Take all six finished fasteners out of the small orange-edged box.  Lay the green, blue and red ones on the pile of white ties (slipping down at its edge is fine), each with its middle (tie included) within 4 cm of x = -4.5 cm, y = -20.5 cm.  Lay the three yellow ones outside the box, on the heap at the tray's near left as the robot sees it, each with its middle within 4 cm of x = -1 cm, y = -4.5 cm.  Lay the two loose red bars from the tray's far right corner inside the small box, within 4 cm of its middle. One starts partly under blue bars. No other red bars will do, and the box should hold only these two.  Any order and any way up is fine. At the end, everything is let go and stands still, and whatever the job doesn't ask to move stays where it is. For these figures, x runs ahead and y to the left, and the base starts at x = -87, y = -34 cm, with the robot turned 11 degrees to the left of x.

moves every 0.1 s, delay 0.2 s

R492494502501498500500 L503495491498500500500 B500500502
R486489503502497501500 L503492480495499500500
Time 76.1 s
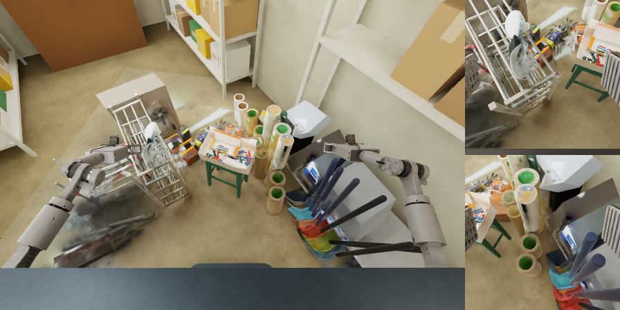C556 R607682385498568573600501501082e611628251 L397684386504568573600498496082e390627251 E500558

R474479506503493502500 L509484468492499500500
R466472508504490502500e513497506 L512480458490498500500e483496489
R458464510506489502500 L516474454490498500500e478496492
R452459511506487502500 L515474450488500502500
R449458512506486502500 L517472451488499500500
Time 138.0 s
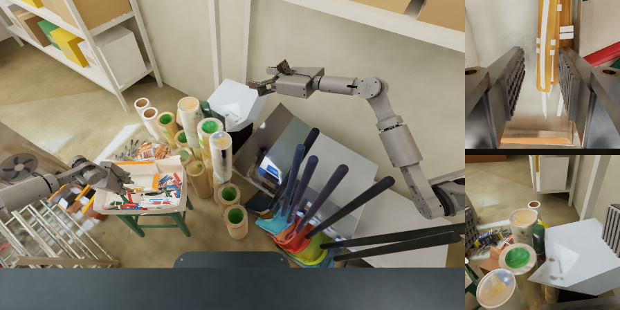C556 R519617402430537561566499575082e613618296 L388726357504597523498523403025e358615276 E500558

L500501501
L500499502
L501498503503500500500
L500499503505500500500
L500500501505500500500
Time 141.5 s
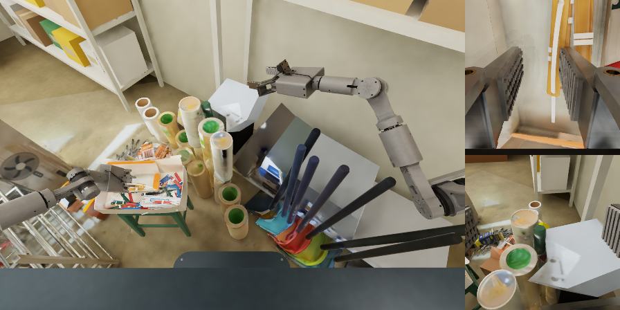C556 R519617402430537561566499575082e613618296 L390723360505593537498537407027e358616269 E500558

L510493490482500499500
L508498499490500499500
L504504509
L501505504
hold
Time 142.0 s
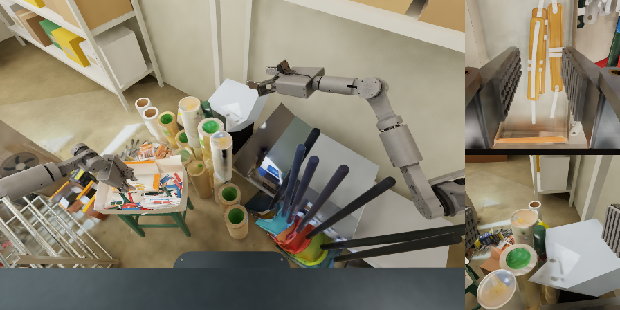C556 R519617402430537561566499575082e613618296 L393721357506599516499516401030e359613281 E500558

hold
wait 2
L497502500502501501500
L493506501504501501500
L492509500504501501500
L491510499504501501500
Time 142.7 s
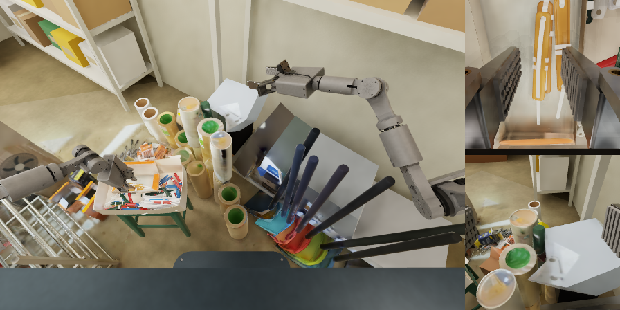C556 R519617402430537561566499575082e613618296 L392722358506598518498518402030e359613281 E500558

L495507499
L498505498
L501504500
L501504501
L500504501
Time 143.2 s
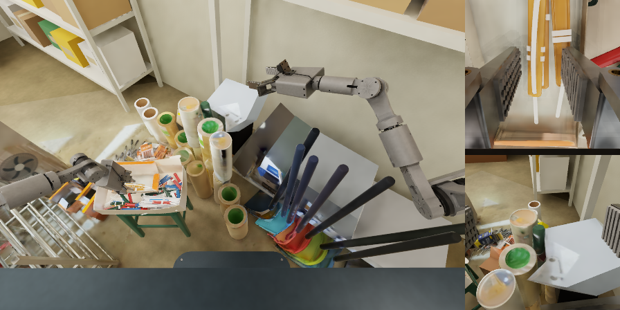C556 R519617402430537561566499575082e613618296 L389726358505597522497522403030e359614278 E500558

L500503500
L501500501
L501498502
L500498503503500500500
L500499503505500500500
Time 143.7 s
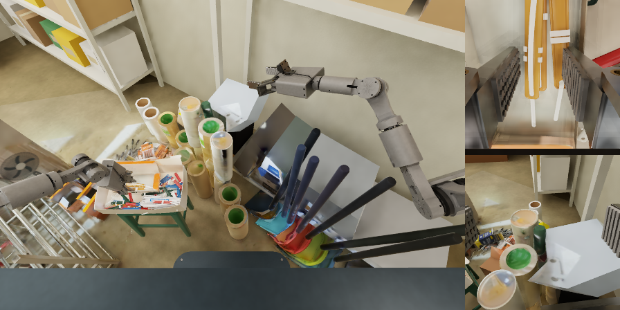C556 R519617402430537561566499575082e613618296 L390727358505597522497522403032e359615278 E500558

L500500501506500500500
L499502501506500500500
L499502500505499500500
L501500501505499499500
L501498501506500499500
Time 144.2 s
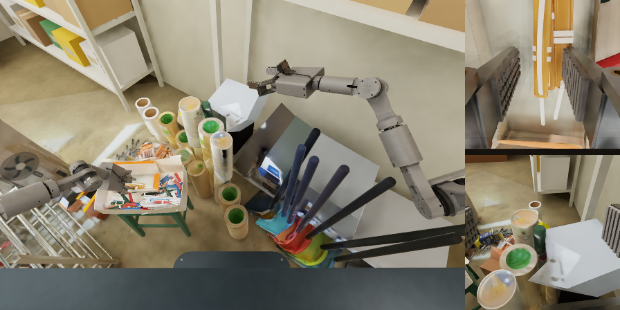C556 R519617402430537561566499575082e613618296 L390726360505595531497532405032e358616273 E500558

L500496500506500500500
L500497500
L500500502
L501501504
L501501504
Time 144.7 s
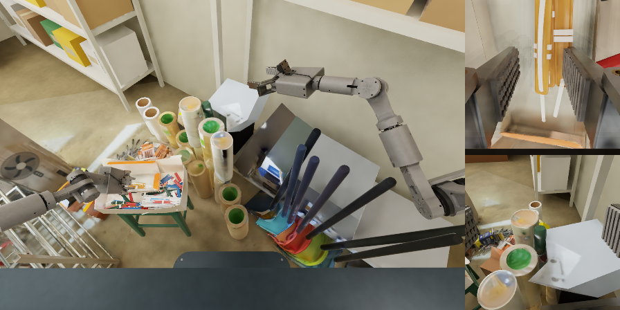C556 R519617402430537561566499575082e613618296 L390725360505592539496539408032e358617267 E500558

L501501504
L501501504
L501501503
L501498501
L501496500
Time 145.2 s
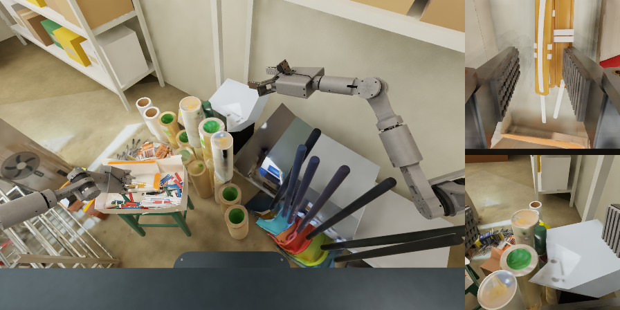C556 R519617402430537561566499575082e613618296 L389726361505592539497539408033e358617268 E500558

L501497500
L500500500
L500500500
hold
hold
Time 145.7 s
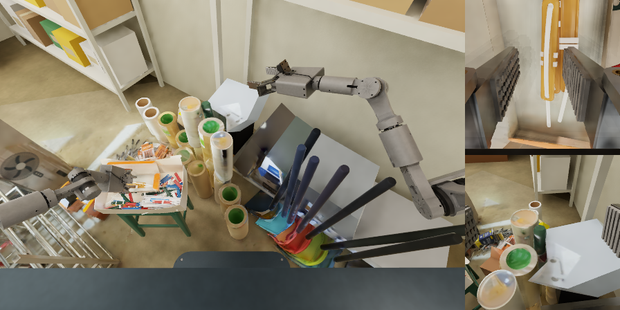C556 R519617402430537561566499575082e613618296 L391724362506592539497539408033e358617269 E500558

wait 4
L501497500
L500493500
L503492497494500500505
L506494492488500500505
L508494493484501500500
L512494493482501499500
L508498502490500499500
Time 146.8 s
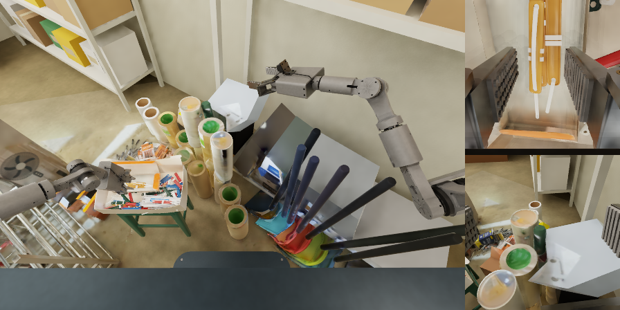C556 R519617402430537561566499575082e613618296 L391722357505596527498527404035e357615273 E500558

L504503510
L501504505
hold
hold
hold
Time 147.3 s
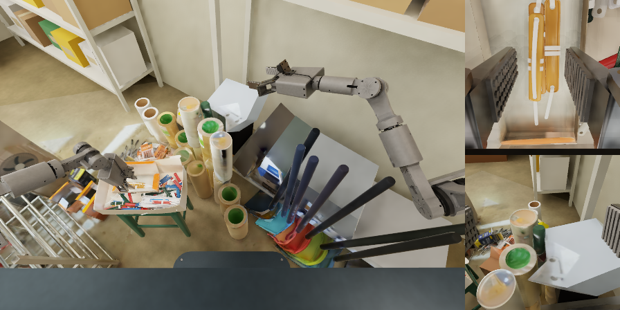C556 R519617402430537561566499575082e613618296 L392722358505599515498515401036e360612284 E500558

L500500498500500500496
L500501496
L499501495
L499501495
L499501497
L499503500
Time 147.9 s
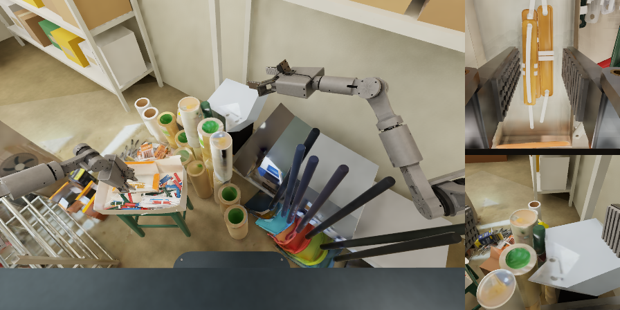C556 R519617402430537561566499575082e613618296 L394722357506599515498515401031e360613283 E500558

L500504502
L500505502500501501500
L500505502
L501503501
L501503502
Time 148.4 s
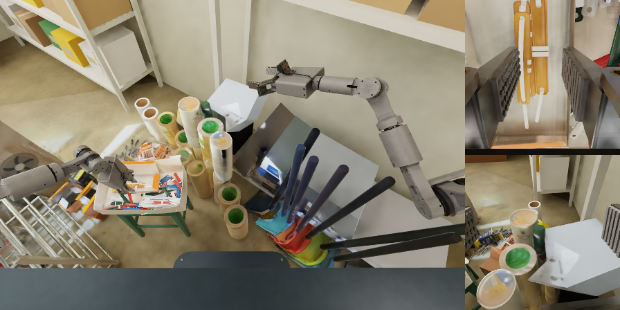C556 R519617402430537561566499575082e613618296 L392724356505599514498515401031e360613283 E500558

L501504502
L500505502
L501505502
L501503501
L501502501
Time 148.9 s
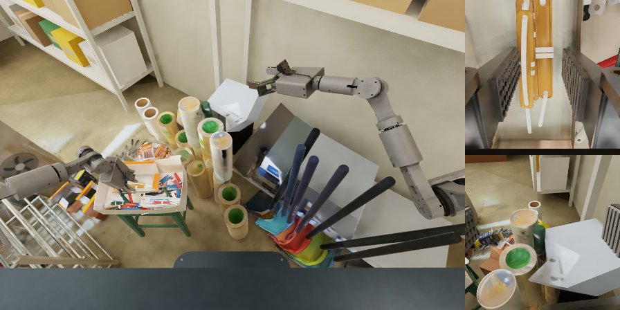C556 R519617402430537561566499575082e613618296 L392726357505599515497515401031e362613284 E500558

hold
L500502500
L500502500
L500502500
L500500500
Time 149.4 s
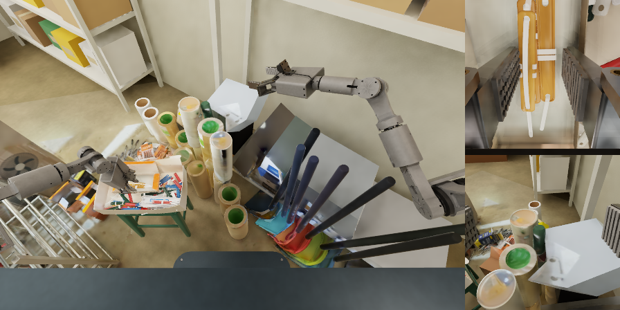C556 R519617402430537561566499575082e613618296 L392727358505599515497515401031e363614284 E500558

hold
hold
hold
L500500500500500500485
L500500500500500500485
L500500500500500500485
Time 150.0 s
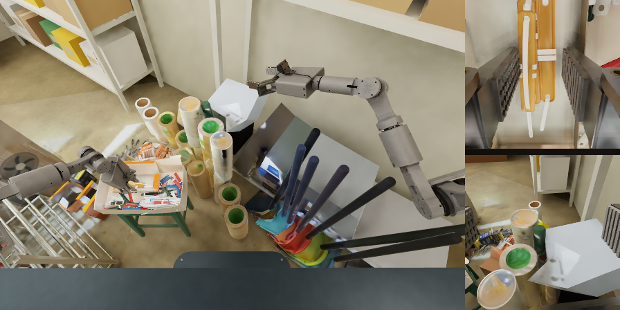C556 R519617402430537561566499575082e613618296 L393727358505599515497515401029e363614284 E500558

hold
hold
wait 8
L500496499
L500491499
L500487494500500500521
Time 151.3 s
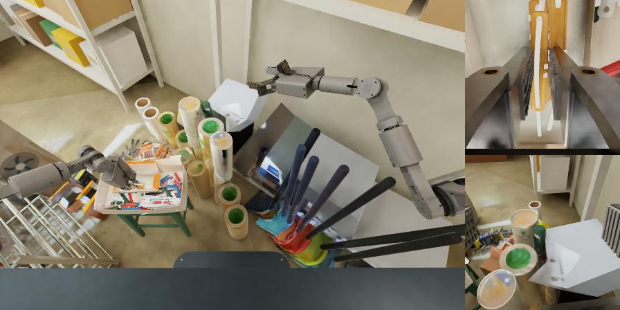C556 R519617402430537561566499575082e613618296 L393726359505599515496516401012e362613284 E500558

L498484489500500500521
L499494494500500499516
L499504502
L500504503
hold
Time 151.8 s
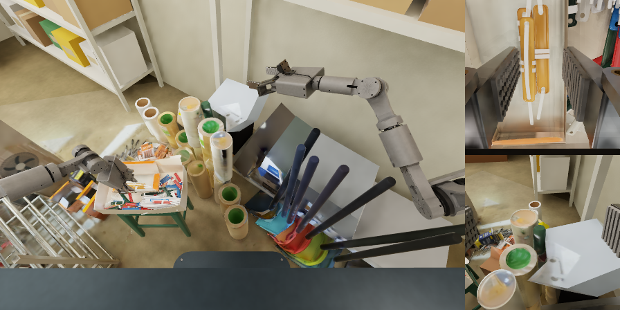C556 R519617402430537561566499575082e613618296 L393722355505599515496515401032e359612282 E500558

hold
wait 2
L500501502
L500501504500499500500
L501501505
L501502505500498500500
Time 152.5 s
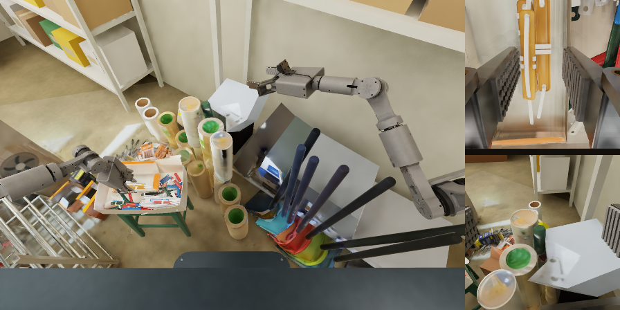C556 R519617402430537561566499575082e613618296 L392723356505599515497515401032e359613282 E500558

L501501503
hold
hold
hold
L500502501
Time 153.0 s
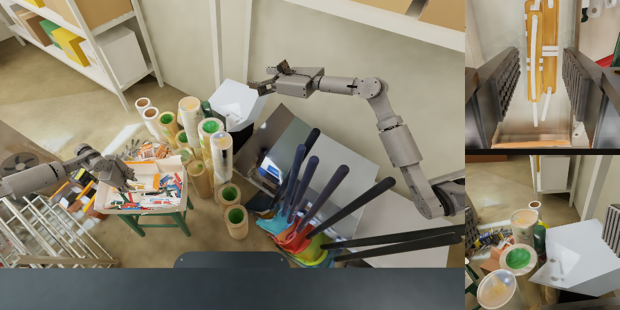C556 R519617402430537561566499575082e613618296 L393723357505599515498515401032e361613283 E500558

L500504501
L500505501
L500505501
L500505500500501500500
L500505500
L500505501
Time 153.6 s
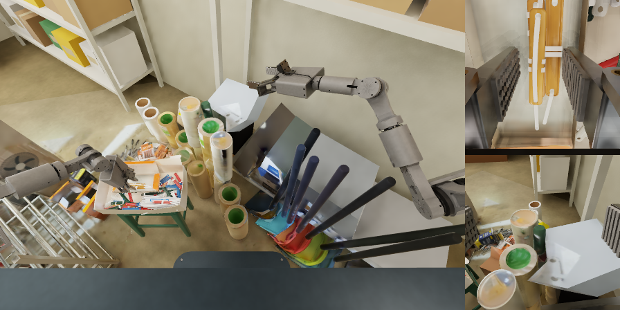C556 R519617402430537561566499575082e613618296 L392725358505599515499515401032e362613284 E500558

L500504501
L500503500
L500502500
L500502500
L501502500
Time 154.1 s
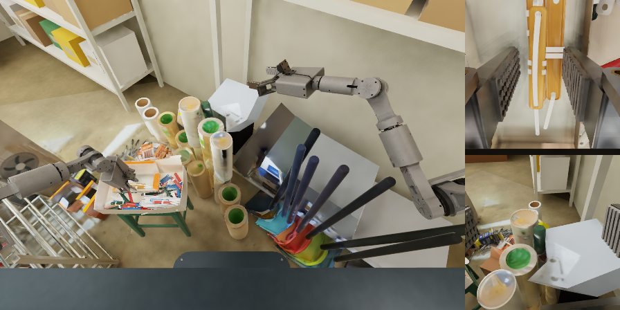C556 R519617402430537561566499575082e613618296 L392727359505599515499515401032e363614284 E500558

L501502500
L500502500
L500502500
L500500500
hold
